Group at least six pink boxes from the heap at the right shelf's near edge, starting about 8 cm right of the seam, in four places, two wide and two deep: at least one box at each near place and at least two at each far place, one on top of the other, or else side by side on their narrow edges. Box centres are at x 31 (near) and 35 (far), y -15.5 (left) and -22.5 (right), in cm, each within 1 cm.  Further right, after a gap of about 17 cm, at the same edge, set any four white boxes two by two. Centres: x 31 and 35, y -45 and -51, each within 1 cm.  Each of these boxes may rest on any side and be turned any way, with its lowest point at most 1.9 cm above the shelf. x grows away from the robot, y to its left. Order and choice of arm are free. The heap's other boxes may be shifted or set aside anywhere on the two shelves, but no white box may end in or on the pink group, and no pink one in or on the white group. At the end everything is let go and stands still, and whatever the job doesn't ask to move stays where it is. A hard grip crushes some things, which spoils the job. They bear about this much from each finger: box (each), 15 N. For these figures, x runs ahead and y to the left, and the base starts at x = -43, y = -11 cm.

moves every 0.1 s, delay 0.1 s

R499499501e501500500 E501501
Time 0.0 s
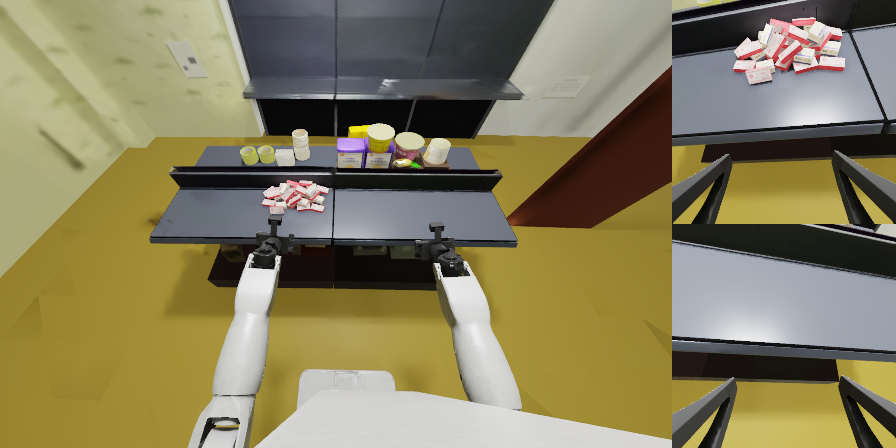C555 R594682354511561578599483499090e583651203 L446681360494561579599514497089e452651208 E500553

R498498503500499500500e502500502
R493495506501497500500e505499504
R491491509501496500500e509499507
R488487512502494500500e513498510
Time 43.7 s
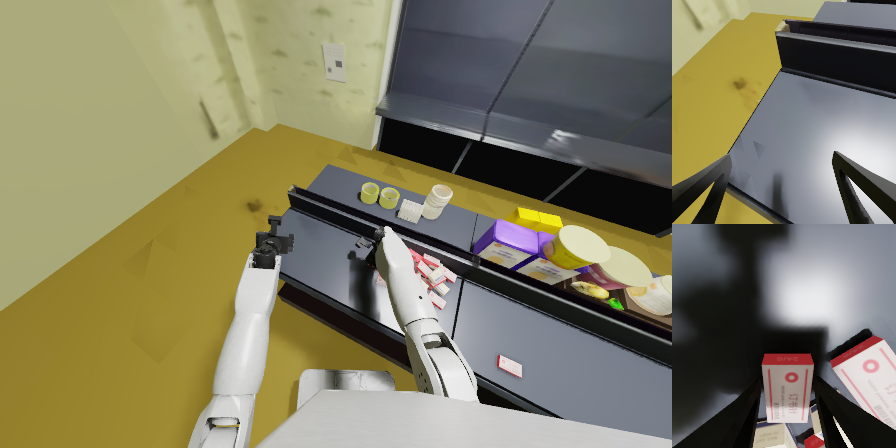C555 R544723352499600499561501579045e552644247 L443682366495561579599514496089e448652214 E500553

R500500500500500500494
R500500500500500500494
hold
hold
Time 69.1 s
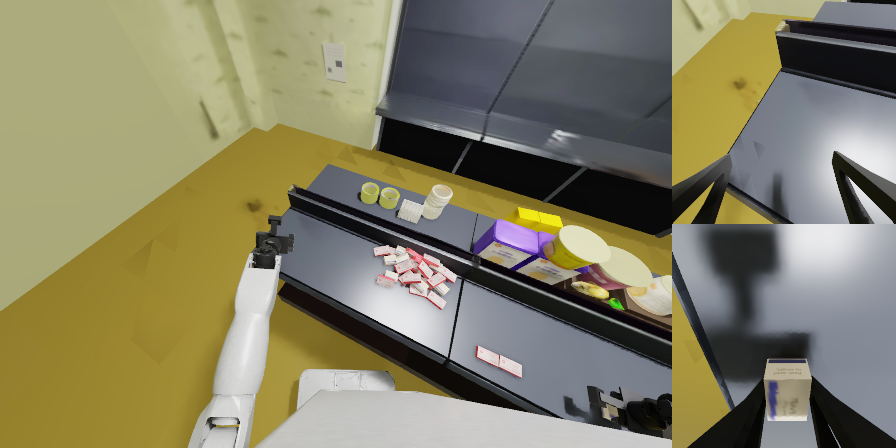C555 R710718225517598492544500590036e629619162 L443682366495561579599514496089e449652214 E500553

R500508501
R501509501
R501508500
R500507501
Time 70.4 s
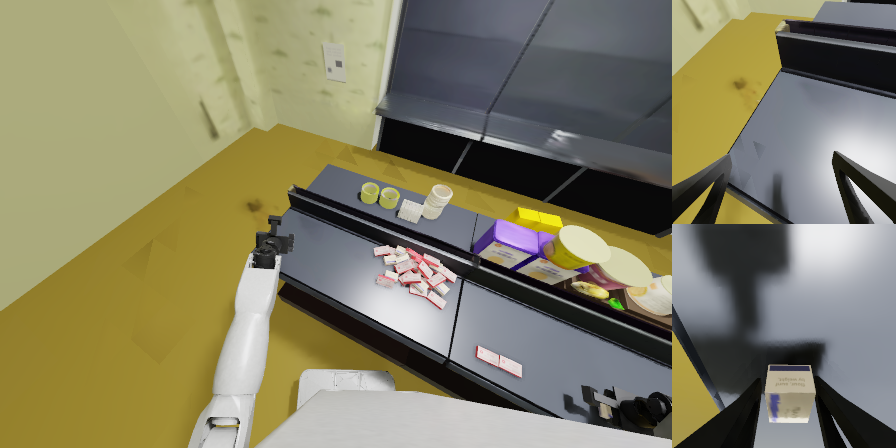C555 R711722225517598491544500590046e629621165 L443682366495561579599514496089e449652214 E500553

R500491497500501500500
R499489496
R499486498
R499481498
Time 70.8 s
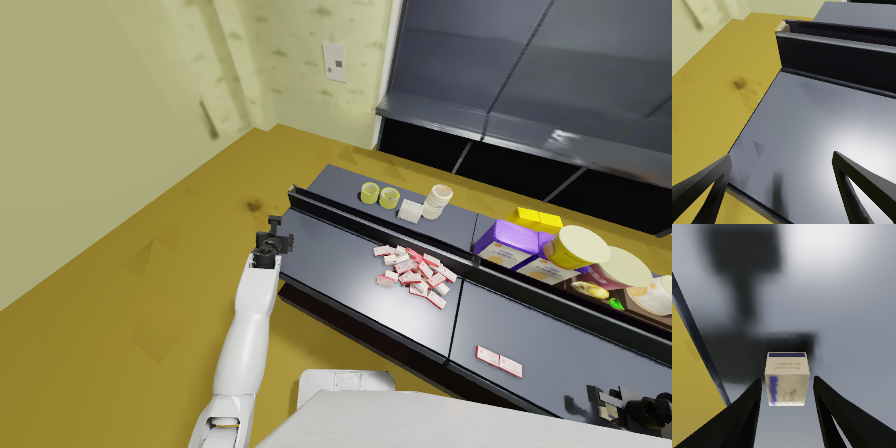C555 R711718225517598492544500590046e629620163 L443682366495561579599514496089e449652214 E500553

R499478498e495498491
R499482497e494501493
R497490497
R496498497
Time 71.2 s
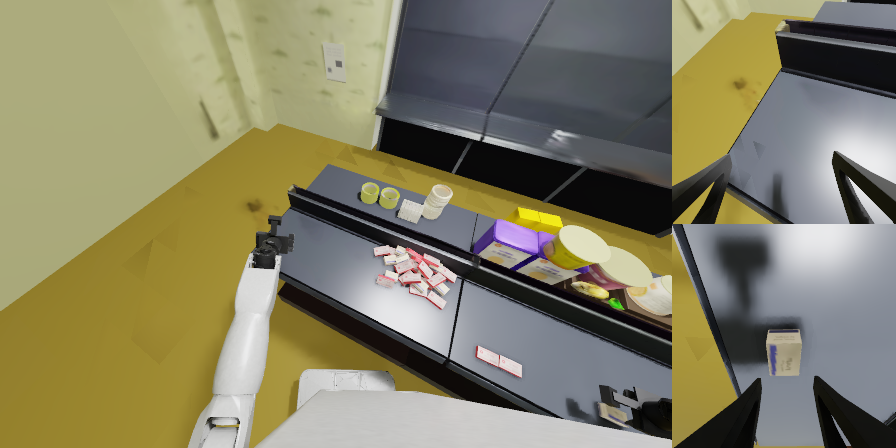C555 R712710226517598492545499589046e628619160 L443682366495561579599514496089e449652214 E500553

R498500497
R499500497
R500500498
R500501497
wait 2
R495500503500498499500
R491500506500497499500
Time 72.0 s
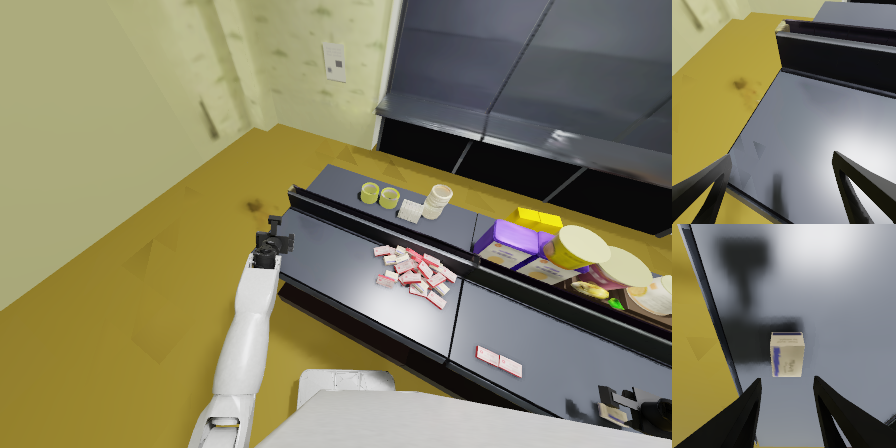C555 R711709225517598492544500590046e627619159 L443682366495561579599514496089e449652214 E500553

R482499511501494498500
R474499515501492497500
R468499517501490497500e482507490
R467499516501490497500e481509491
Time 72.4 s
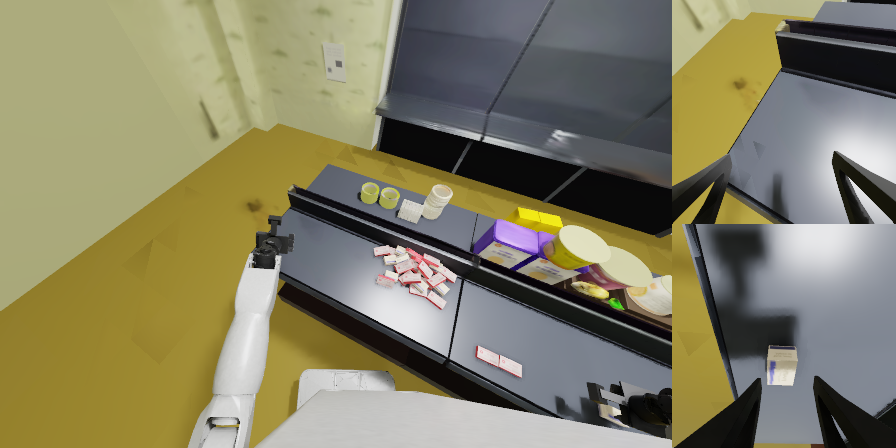C555 R704708230521598493536499593046e625619157 L443682366495561579599514496089e449652214 E500553

R465499518502491498540
R465498520502490498540
R468497519501490497527
R469497518501490496508e486505494
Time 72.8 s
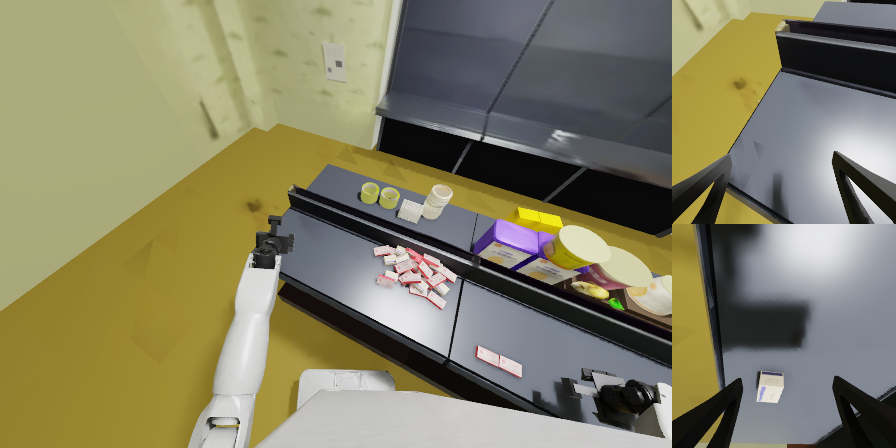C555 R690708237525597498523496597082e618621153 L443682366495561579599514496089e449652214 E500553

R469497519502490497500e484508495
R464501519502490498500
R465501520502490498500
R468497521502490497500
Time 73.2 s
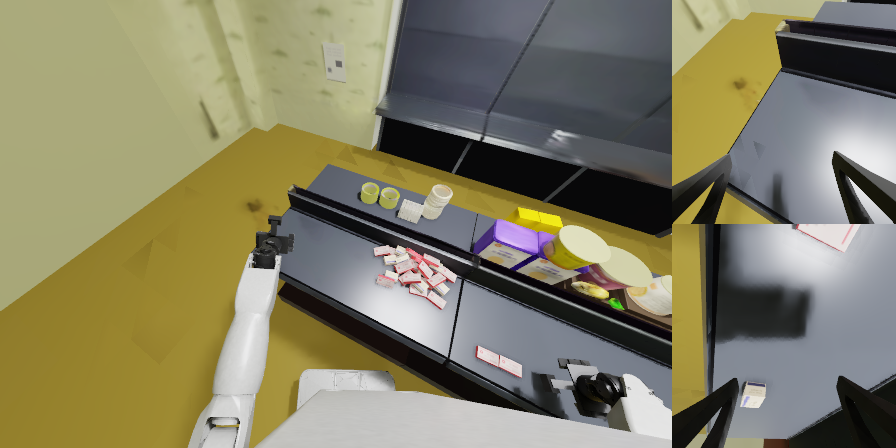C555 R677708244529596503509494599086e613622151 L443682366495561579599514496089e449652214 E500553

R470496520502490496500e489505498
R470497520502490496500e488506499
R465500521502490498500
R466499523502490498500
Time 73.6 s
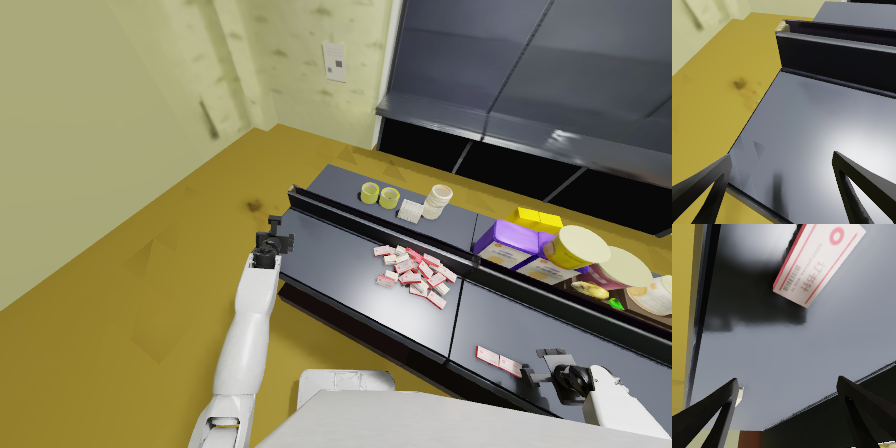C555 R666706251534594509494493600086e611623150 L443682366495561579599514496089e449652214 E500553

R470495523503490497500
R470495523503490497500
R469496522502490497500
R468498523502490497500e497506505
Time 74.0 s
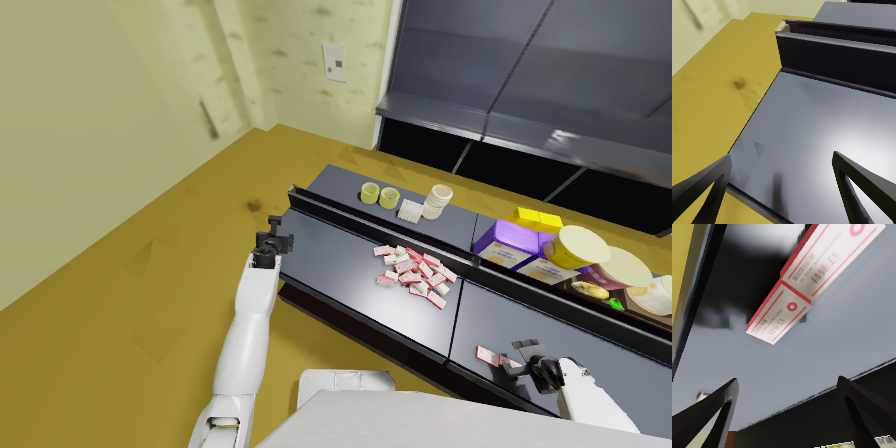C555 R653706259535593515480491598086e609624150 L443682366495561579599514496089e449652214 E500553

R469497523502490496500e497506506
R469497523502490497500
R467498522502490497500
R469497521502490497500
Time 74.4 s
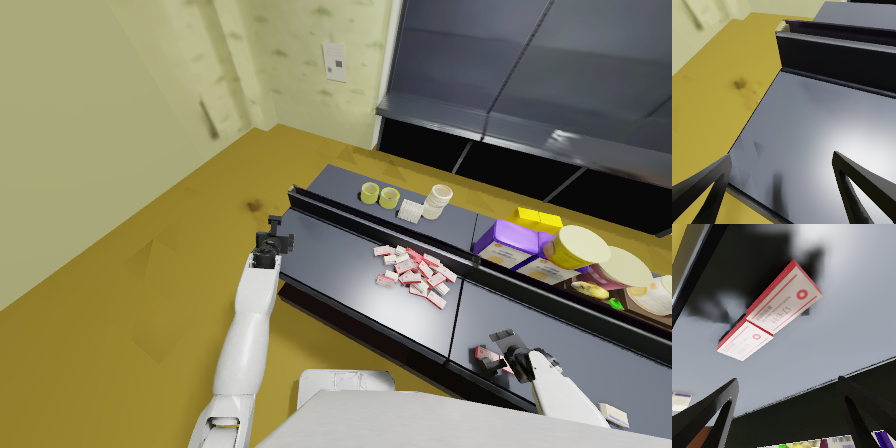C555 R640706267536591521467492594086e608626152 L443682366495561579599514496089e449652214 E500553

R470496523502490497500
R471496523502490497500
R470497523502490496500
R470496523502490496500
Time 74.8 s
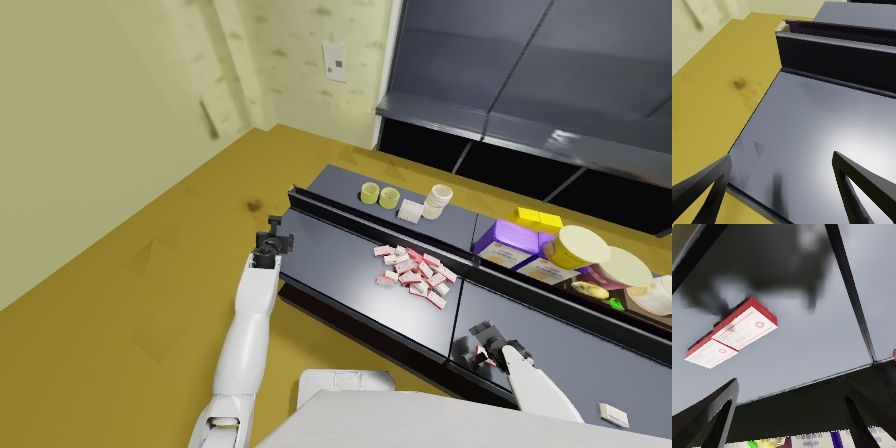C555 R627706274537589527454492588086e609628155 L443682366495561579599514496089e449652214 E500553

R469497523502489497500e512503516
R470496523502490497500e514502517
R473496523502490496500
R473496523502490496500
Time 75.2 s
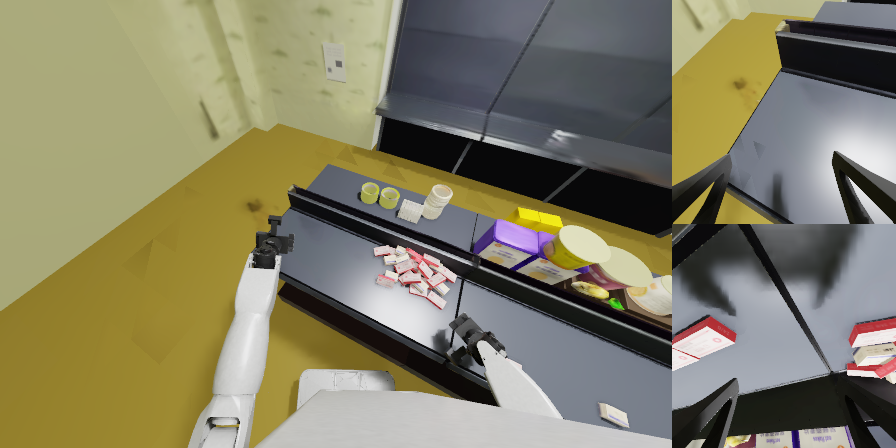C555 R614706282536587534441493580086e612629160 L443682366495561579599514496089e449652214 E500553

R470498523502490497500
R469499521502490497500
R470498522502490497500e506507522
R470498522502490496500e507507523
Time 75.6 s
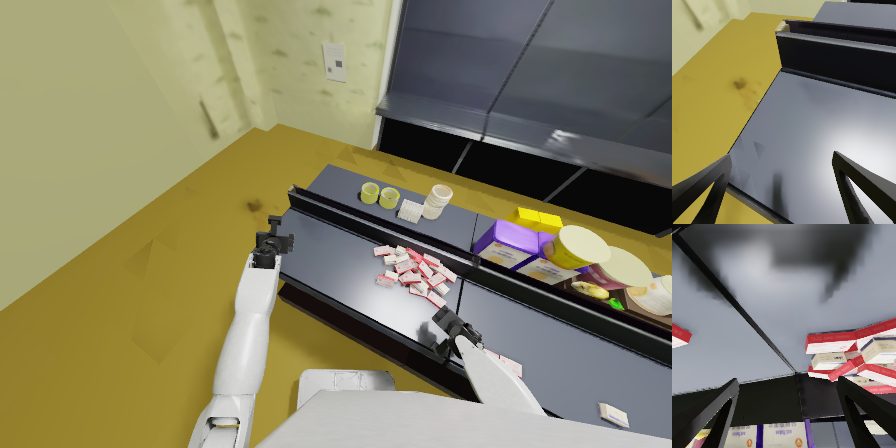C555 R601706290534585541430494571086e612633166 L443682366495561579599514496089e449652214 E500553

R472498523502490496500
R473497524502490496500
R471498523502490497500
R469499523502490497500
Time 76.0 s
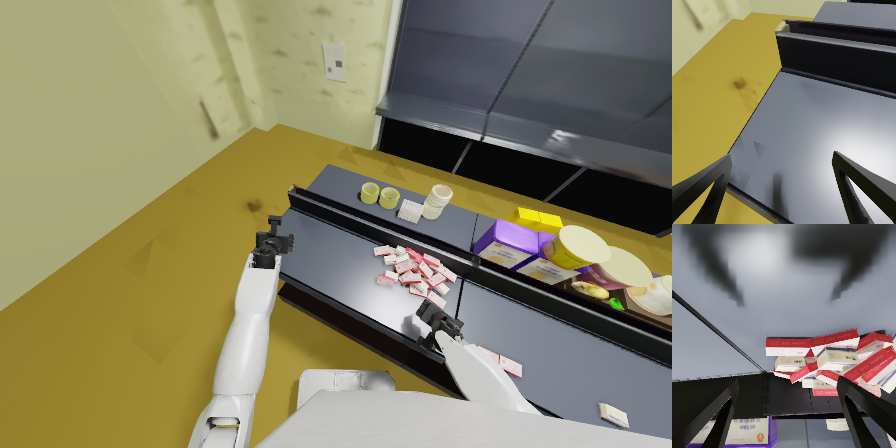C555 R589705297532582547420496560086e613636174 L443682366495561579599514496089e449652214 E500553

R468499523502490497500e500508526
R467498523502490497500e500508528
R469497524502491497500
R474497524502493497500
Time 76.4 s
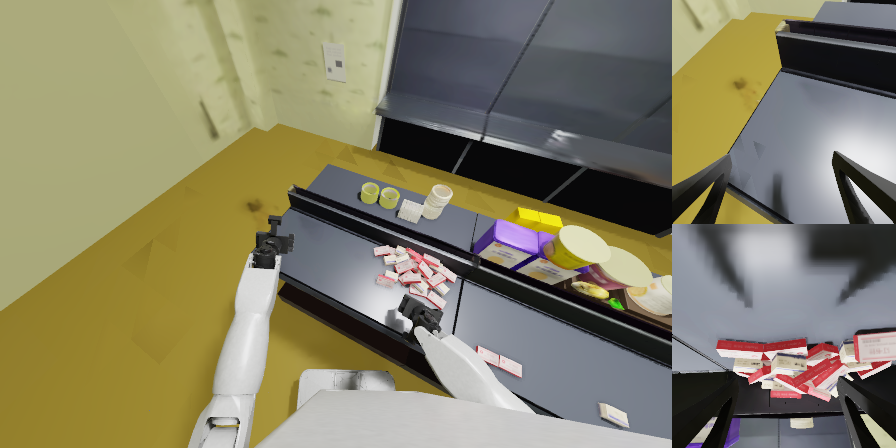C555 R575706304527581552412499548086e611639183 L443682366495561579599514496089e449652214 E500553

R471499523502495498500
R465501521501496499500e488510529
R465502521501497500500e489509531
R469499525501497499500
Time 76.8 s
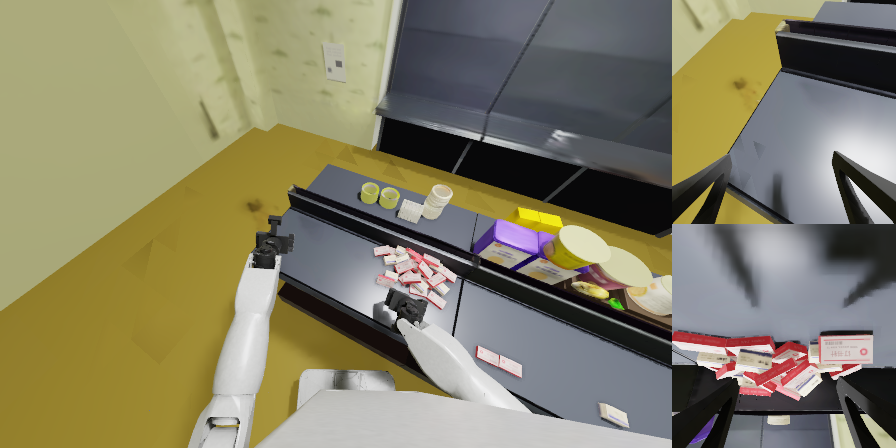C555 R563707312526579555409501541086e607643192 L443682366495561579599514496089e449652214 E500553

R473498526502497499500
R471499522501497499500
R477500513e494503520
R485504512501498500500e499501520
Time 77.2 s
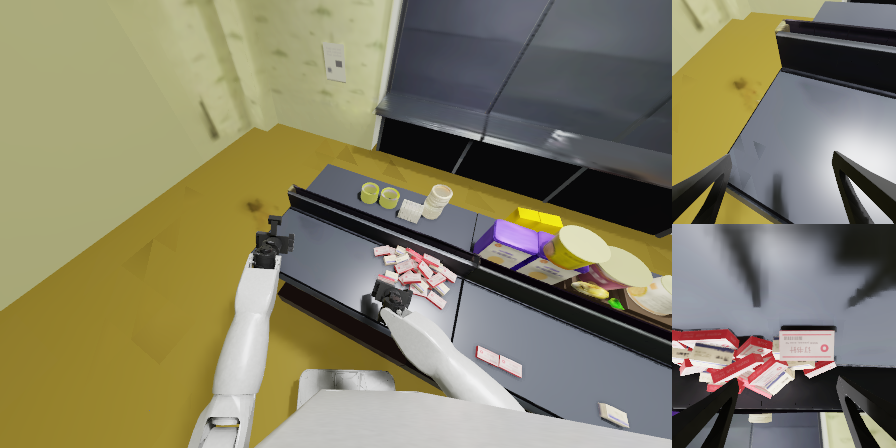C555 R552707320525579557408502538086e602646202 L443682366495561579599514496089e449652214 E500553

R493506516
R501505516
R500505512
R498506509
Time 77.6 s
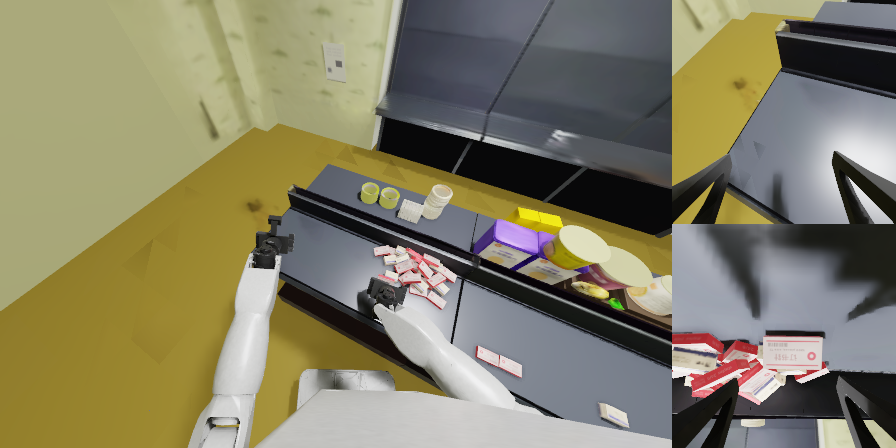C555 R550710324525578557407503537086e601647207 L443682366495561579599514496089e449652214 E500553

R500507507e504498511
R502506506e506498512
R503504507
R506504509
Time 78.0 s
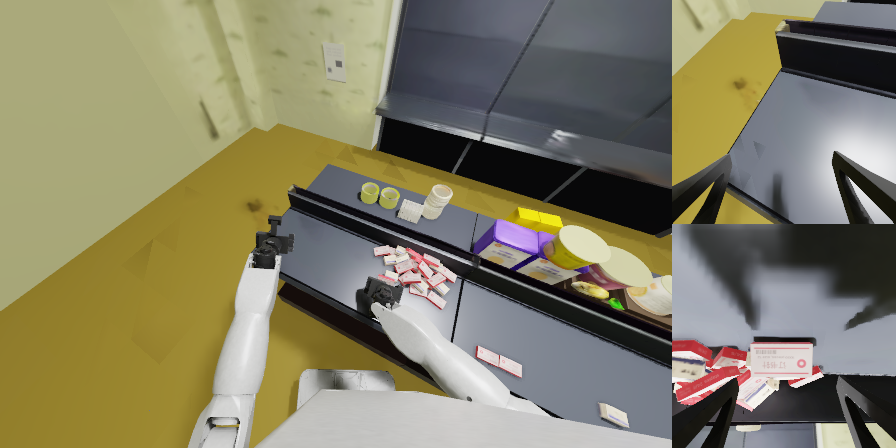C555 R548712325524578557407502537086e600647210 L443682366495561579599514496089e449652214 E500553

R505505507
R503504505
R501501504
R501500503
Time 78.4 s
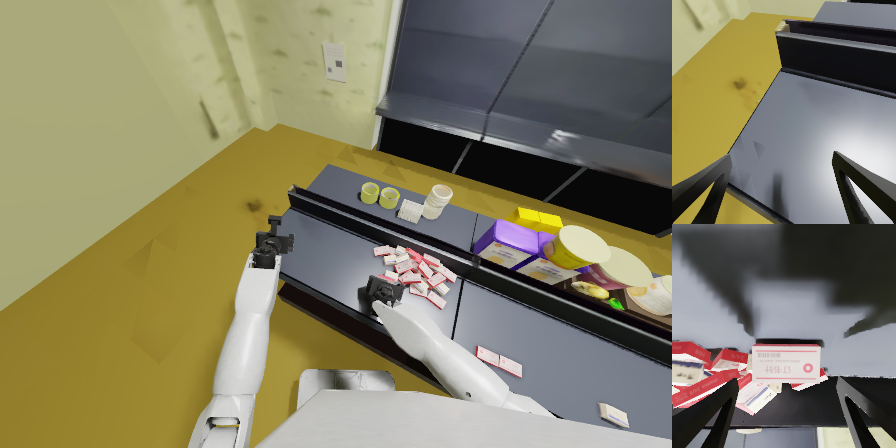C555 R550714327525578557407503537086e601647212 L443682366495561579599514496089e449652214 E500553

R500499502
R500499502
hold
hold
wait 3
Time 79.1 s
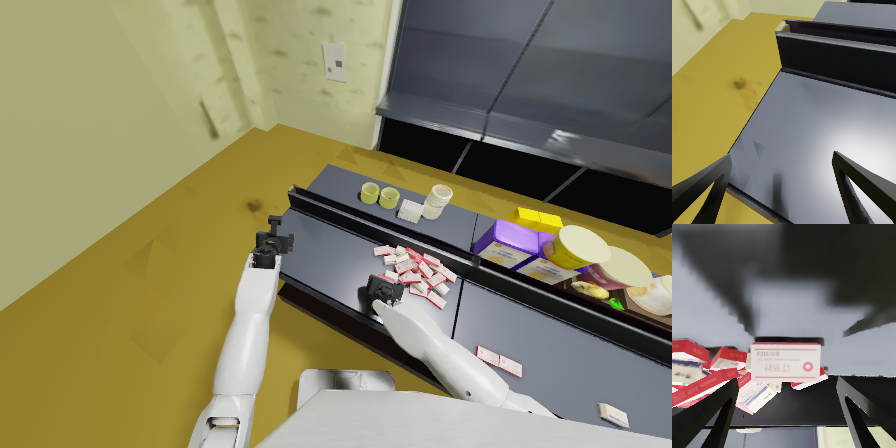C555 R550714328525578558407502537086e601647212 L443682366495561579599514496089e449652214 E500553

hold
R501501501
R502503502
R503505503
R503506504
R503508506
R502509507
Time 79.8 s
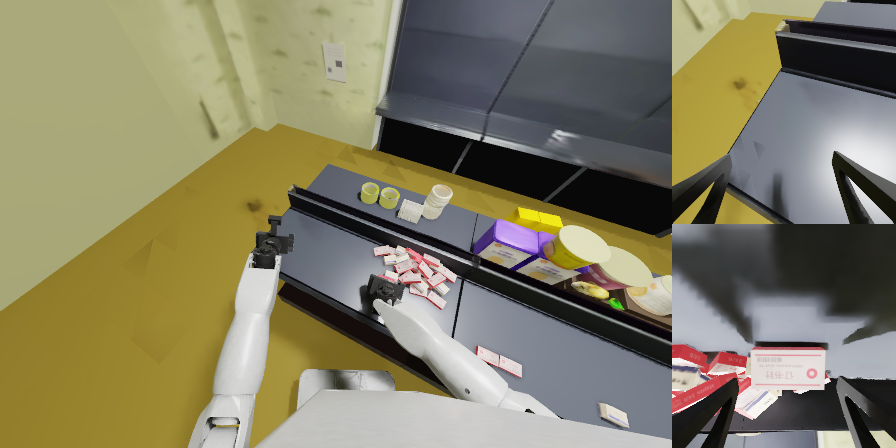C555 R552716329525578558407502537086e601647213 L443682366495561579599514496089e449652214 E500553

R501508506
R500505505e501499508
R499502503500500500495e502499506
R500500502500500500495
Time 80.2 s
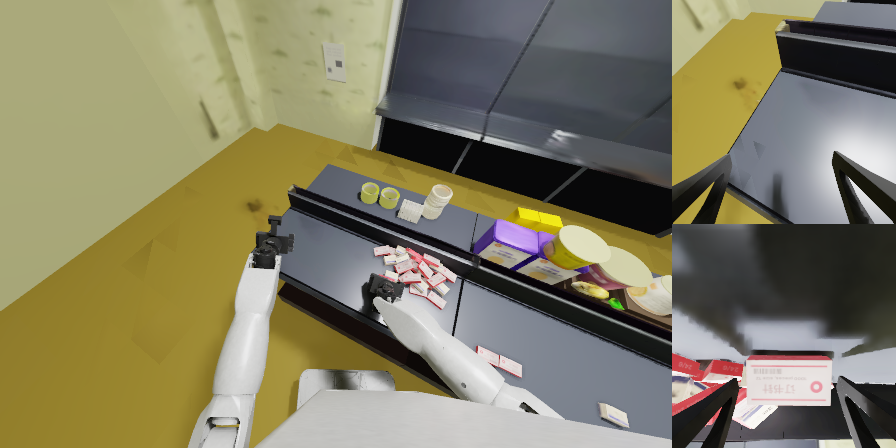C555 R552719331525578558407502537085e600647215 L443682366495561579599514496089e449652214 E500553

R502500500500501500494
R502501499500501500494
R502501499500500500494
R501501499500500500494
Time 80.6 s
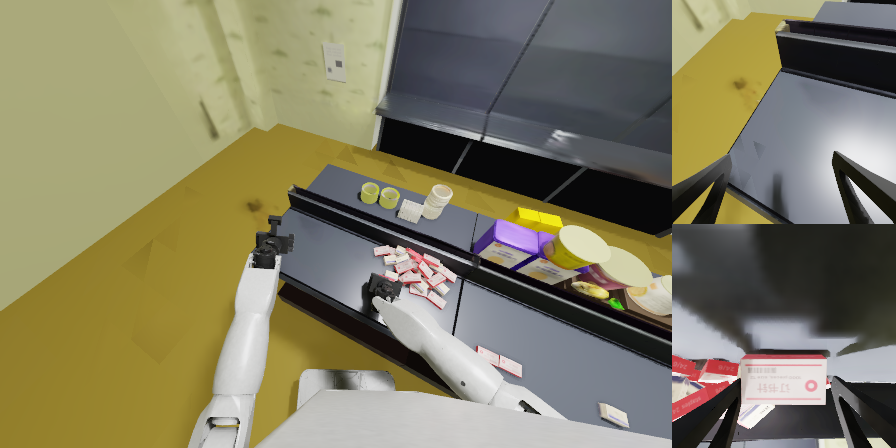C555 R552719332524578558407502537076e600647216 L443682366495561579599514496089e449652214 E500553

R501500499500500499494
R501500500500500500494
hold
hold
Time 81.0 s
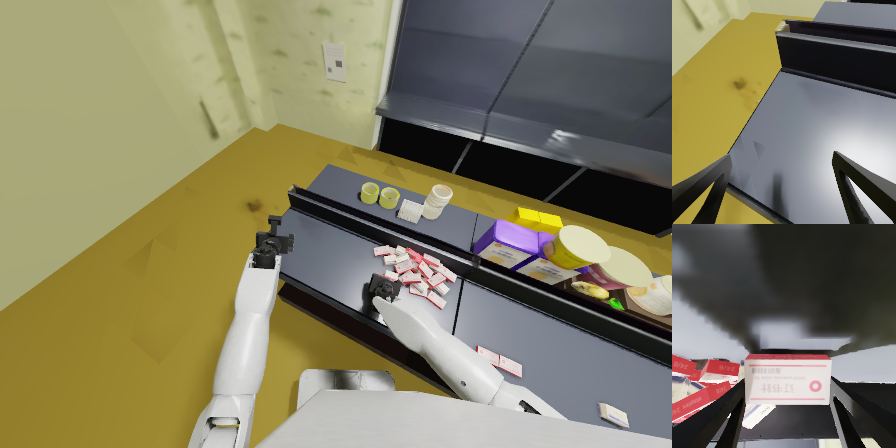C555 R552719332525578558407502537068e600647216 L443682366495561579599514496089e449652214 E500553

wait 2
R502499499
R504497497499501499500
R503492497
R500486499
R498478500498500502500
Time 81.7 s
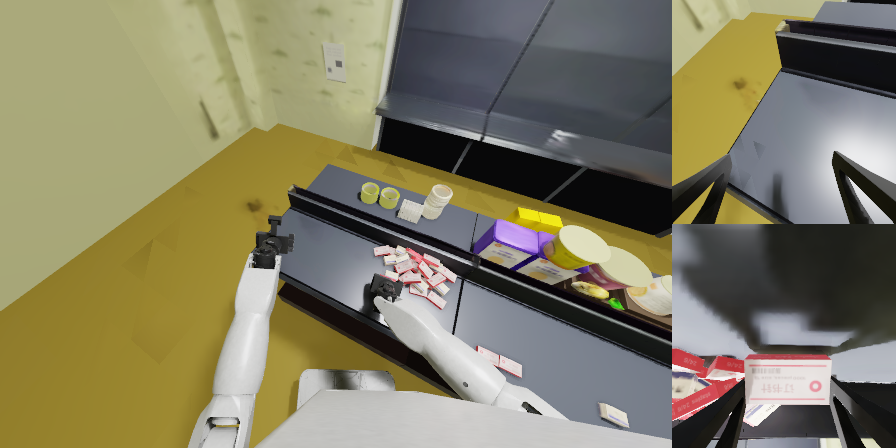C555 R553717331526578557407503538068e601646215 L443682366495561579599514496089e449652214 E500553

R499473500496500503500
R500469502493501503500
R498468503491501504500e505497512
R495476503493501505500e504497512
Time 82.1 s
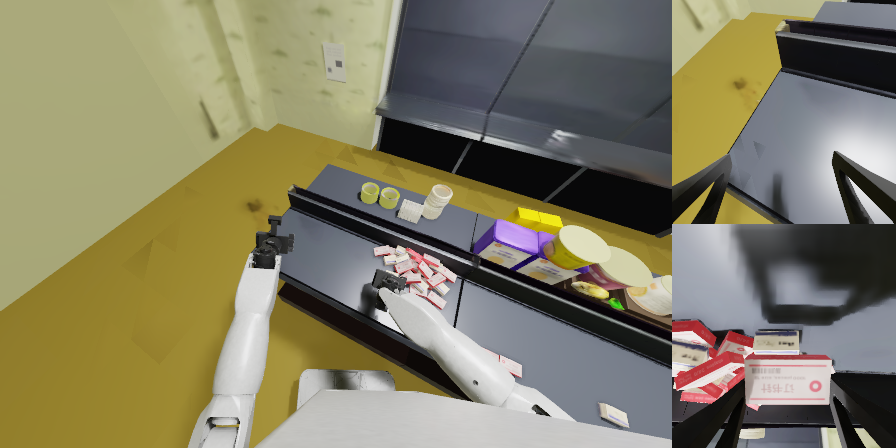C555 R553708330523584549408502539068e603646216 L443682366495561579599514496089e449652214 E500553

R497480506496500503500
R500490503
R499497500
R498500499
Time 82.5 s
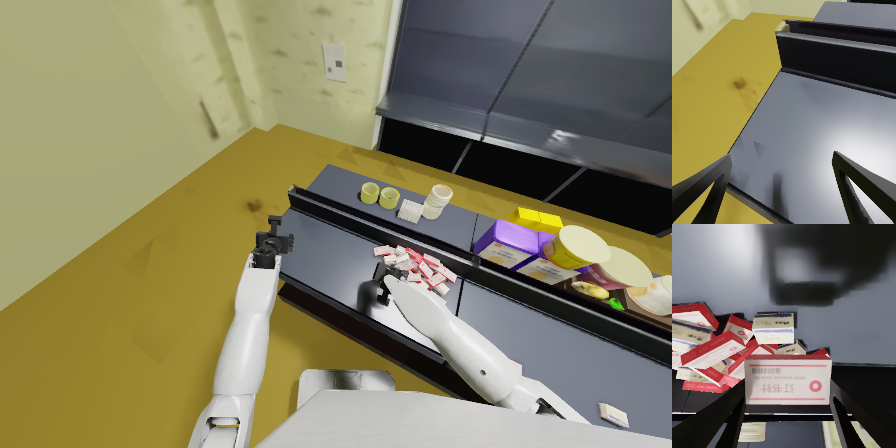C555 R553701332520587545408501540068e604645219 L443682366495561579599514496089e449652214 E500553

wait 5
R505501496499500501500
R510502492497500501500
R519501484495501501500
R526499480494501502500
